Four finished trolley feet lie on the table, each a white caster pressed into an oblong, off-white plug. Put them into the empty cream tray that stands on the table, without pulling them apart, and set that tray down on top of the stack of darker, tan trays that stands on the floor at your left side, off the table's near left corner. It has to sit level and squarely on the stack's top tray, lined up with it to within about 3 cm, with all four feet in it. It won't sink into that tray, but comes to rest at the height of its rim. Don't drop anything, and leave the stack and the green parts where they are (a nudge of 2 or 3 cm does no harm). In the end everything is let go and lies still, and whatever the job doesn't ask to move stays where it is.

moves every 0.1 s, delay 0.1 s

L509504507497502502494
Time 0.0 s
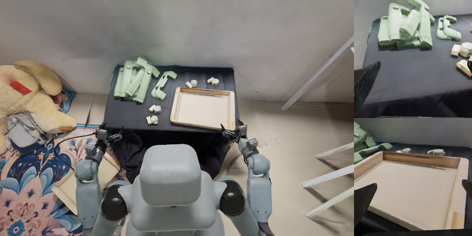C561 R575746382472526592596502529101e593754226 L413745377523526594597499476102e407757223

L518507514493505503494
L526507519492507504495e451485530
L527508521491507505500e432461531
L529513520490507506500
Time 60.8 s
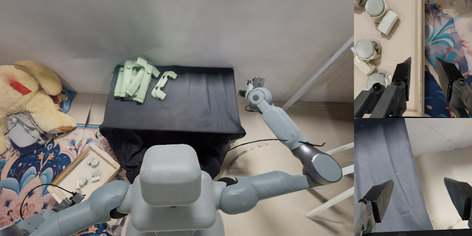C561 R604733420515576563597500476064e635680292 L363818286518588544577515438030e372666231

hold
hold
hold
hold
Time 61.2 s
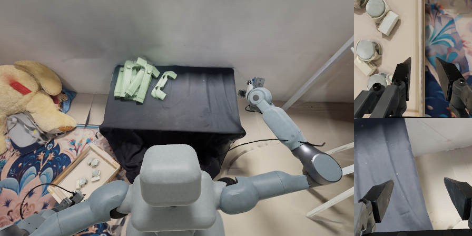C561 R604733420515576563597500476064e635680292 L363818287518588544577515438030e372666231

hold
hold
hold
hold
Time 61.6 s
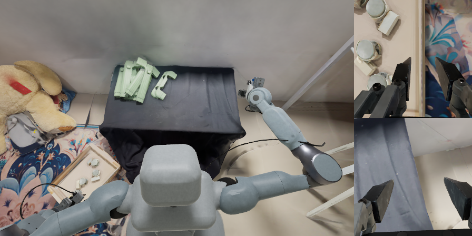C561 R604733420515576563597500476064e635680292 L363818287518588544577515438030e372666231

hold
hold
hold
hold
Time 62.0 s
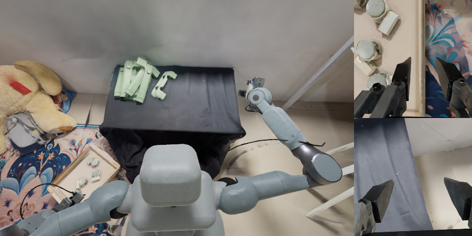C561 R604733420515576563597500476064e635680292 L363818287518588544577515438030e372666231

done
